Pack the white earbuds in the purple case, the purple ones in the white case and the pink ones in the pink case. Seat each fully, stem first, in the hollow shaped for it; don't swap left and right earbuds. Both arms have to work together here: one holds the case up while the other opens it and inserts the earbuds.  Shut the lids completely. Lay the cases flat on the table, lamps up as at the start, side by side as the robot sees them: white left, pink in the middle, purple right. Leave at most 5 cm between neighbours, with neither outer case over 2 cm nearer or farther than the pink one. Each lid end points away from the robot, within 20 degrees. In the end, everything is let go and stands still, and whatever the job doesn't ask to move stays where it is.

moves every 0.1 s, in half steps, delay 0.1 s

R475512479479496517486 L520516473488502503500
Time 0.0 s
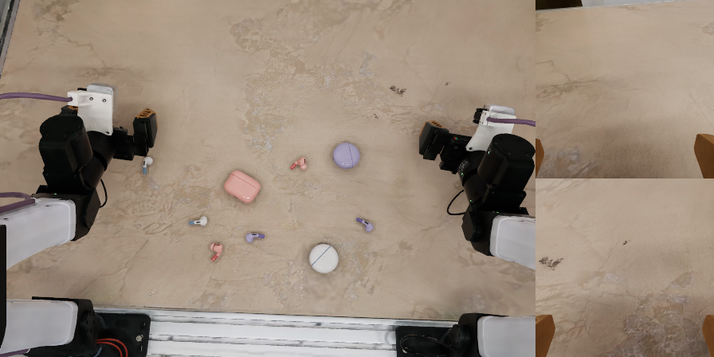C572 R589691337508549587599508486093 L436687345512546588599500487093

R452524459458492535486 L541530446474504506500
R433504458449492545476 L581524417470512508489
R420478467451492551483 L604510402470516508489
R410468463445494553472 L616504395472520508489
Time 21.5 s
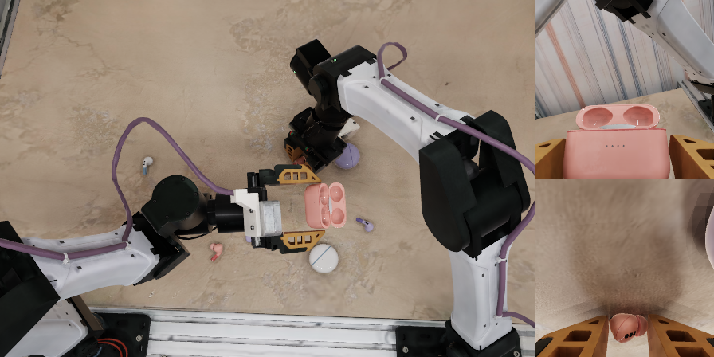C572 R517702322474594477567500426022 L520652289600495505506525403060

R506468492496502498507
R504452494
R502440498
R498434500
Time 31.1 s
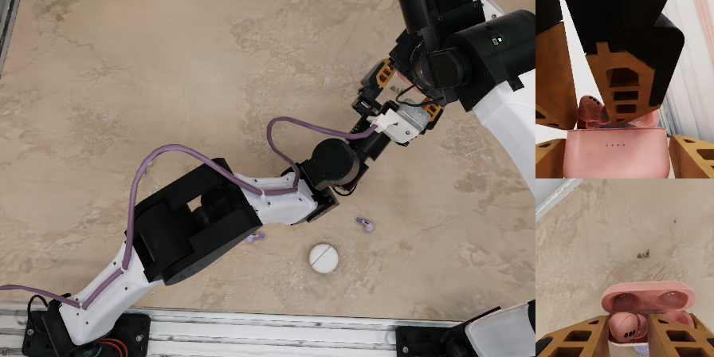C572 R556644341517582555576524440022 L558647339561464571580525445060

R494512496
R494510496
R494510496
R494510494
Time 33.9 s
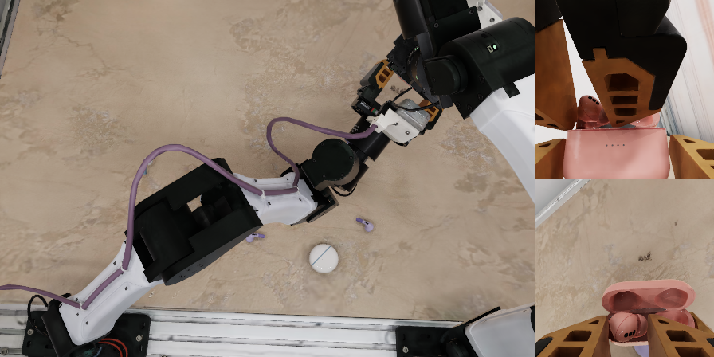C572 R555644341518580557575526439024 L558648339560465571580526445060

R500504500 L498496500
R504504500 L498492502
R504502502 L498492502
R504502502 L498492502
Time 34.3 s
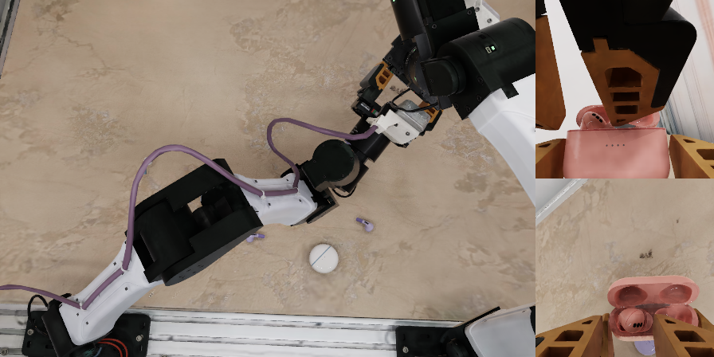C572 R555644340517581556576526440030 L558648339561466572580526445060

R504502502 L500492500
R504504500 L500492500
R504506496496500498500 L500492498
R508496496 L500492500
R512486495 L502492498
R518474495494500496500 L502492498
R524464493494498496500 L500492498
R532438506500500498500 L496490500502498498500
R541414522510504497500 L494488500504496496500
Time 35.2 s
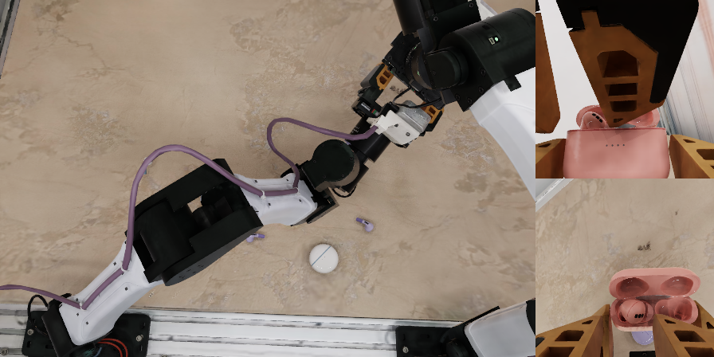C572 R554644339515584553577524440030 L558648339561465571579526445060

R544416530518506495500 L464480500502490498500
R541434524520508493500 L436472502502484498500
R535456514515506489500 L398464498500476502500
R533458516516506491500 L370442500502470500500
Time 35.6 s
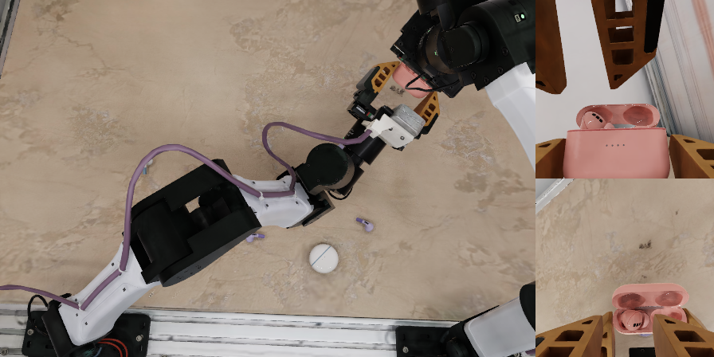C572 R555639339512586550577524440030 L555648337561465571579527445060

R531456518518506491500 L348422503504464496500
R531456520520508491500 L342418505504462494500
R529458520518508491500 L344432503502462498500
R527464516516508491500 L348448503500464502500
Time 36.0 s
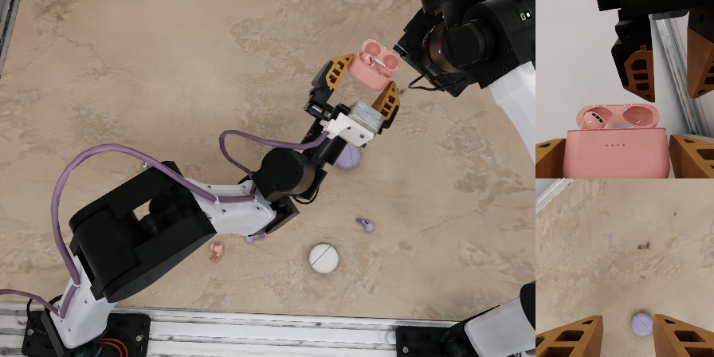C572 R556638339513586550577524441030 L535638336552462577585527455060

R519474511512506495500 L350456503498464504500
R508488504506506500500 L350460503496462504500
R475510485497502512500 L350462501496462504500
R448526469489498521500 L350470499496462506500
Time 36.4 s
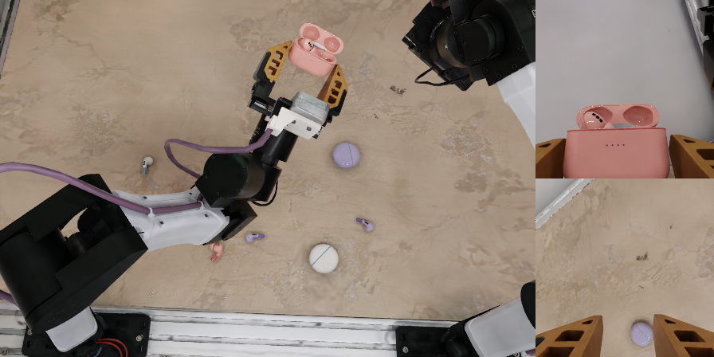C572 R558635341516583553576524440030 L514628335541460582591527468060

R411550443478496531506 L350482499492460508500
R379574421468492540506 L354492501491460511500
R362588400460490542509 L356500500489460513500
R361586392456492543506 L358508500487458513500
